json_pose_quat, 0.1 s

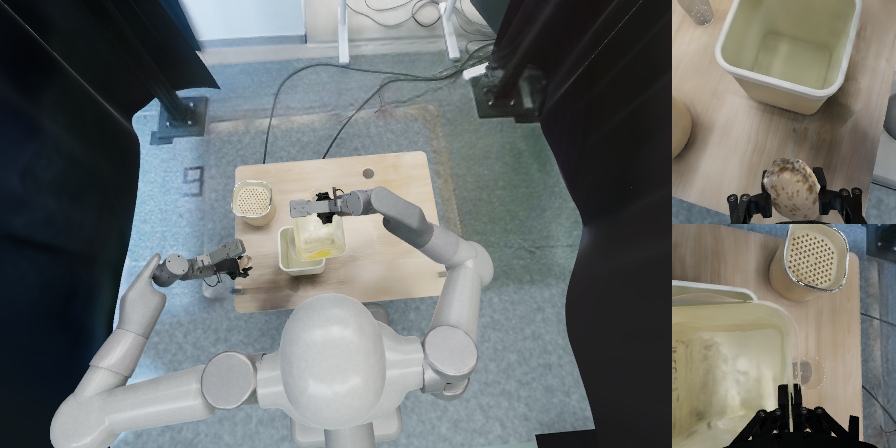R 427 41 344, 26 52 -82, 94 7 34, 2. L 311 283 210, 20 -55 -81, -93 -36 1, 33. Camera 79 -2 1292, 30 -1 -95, -7 -100 -1
{"right": {"position": [0.427, 0.041, 0.344], "rotation": [0.072, -0.615, -0.728, -0.295], "gripper": 0.002}, "left": {"position": [0.311, 0.283, 0.210], "rotation": [0.176, 0.784, -0.539, 0.251], "gripper": 0.033}}

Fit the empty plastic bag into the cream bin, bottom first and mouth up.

{"right": {"position": [0.431, 0.060, 0.339], "rotation": [0.088, -0.633, -0.722, -0.265], "gripper": 0.000}, "left": {"gripper": 0.000}}
